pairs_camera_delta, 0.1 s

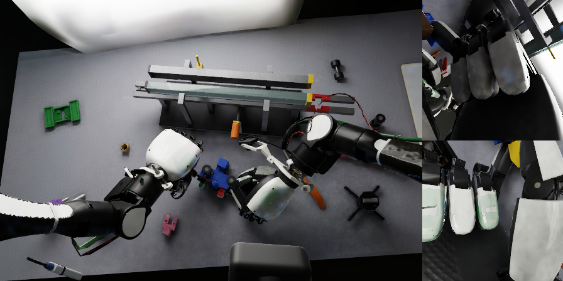R 68 104 830, -5 21 98, 43 -88 21, 13, tips 49 91 66, 50 54 71, 23 76 8, 36 74 -7, 49 74 -22. L -47 70 814, 58 37 72, 39 -91 15, 11, tips 27 -97 61, 26 -59 64, 13 -81 3, 28 -79 -10, 44 -78 -23. Camera 852, -11 -29 -95

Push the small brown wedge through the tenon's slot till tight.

R: position x=+0 y=+0 z=+0 grip=-13 thumb thumb_x=+0 thumb_y=+0 thumb_z=+0 | L: position x=+8 y=+4 z=-2 rotation rx=-0.4 ry=+0.8 rz=+0.1 grip=-11 thumb thumb_x=+0 thumb_y=+0 thumb_z=+0
